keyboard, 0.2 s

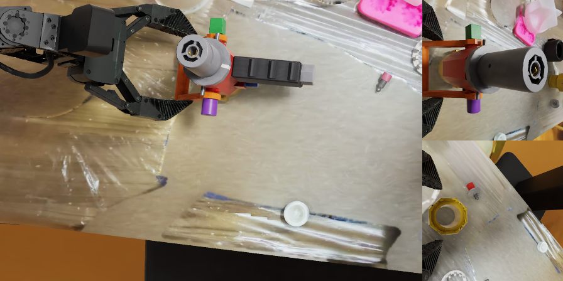R 165 821 87, -40 85 -34, -63 1 78, 72. L -241 871 168, 69 72 -8, -12 0 -99, 78. Camera 901, -25 96 9, 97 25 0

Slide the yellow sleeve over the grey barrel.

R> a5 f12 s2 i1 l1 L> x41
